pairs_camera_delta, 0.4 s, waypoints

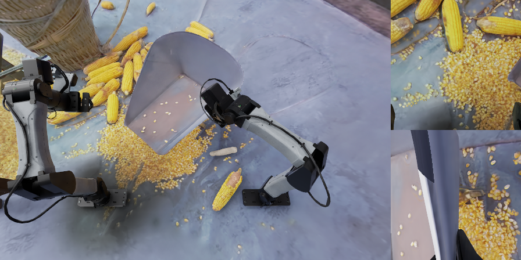R 78 -79 840, -12 -16 98, 64 75 20, 4. L -434 -93 776, -1 1 100, 100 0 1, 98. Camera 972, 1 -46 -89

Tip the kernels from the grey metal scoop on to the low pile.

R: position x=-12 y=-33 z=+1 rotation rx=+7.6 ry=+7.7 rz=+3.7 grip=-4 | L: position x=+0 y=+0 z=+0
